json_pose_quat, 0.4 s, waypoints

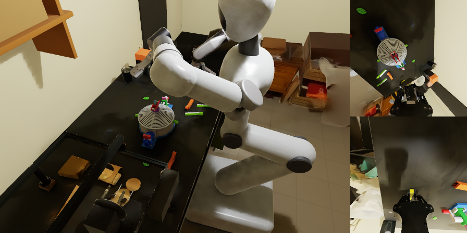R 324 -394 16, 16 3 -99, -12 99 1, 12. L 412 -37 347, 24 -43 -87, 86 -32 39, 37. Camera 44 879 976, 21 -69 -69, -96 -29 0
{"right": {"position": [0.324, -0.394, 0.016], "rotation": [0.082, -0.061, 0.995, 0.010], "gripper": 0.012}, "left": {"position": [0.412, -0.037, 0.347], "rotation": [0.251, 0.811, 0.527, -0.017], "gripper": 0.037}}

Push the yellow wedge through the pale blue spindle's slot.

{"right": {"position": [0.328, -0.378, 0.073], "rotation": [0.089, -0.056, 0.993, 0.044], "gripper": 0.000}, "left": {"gripper": 0.038}}
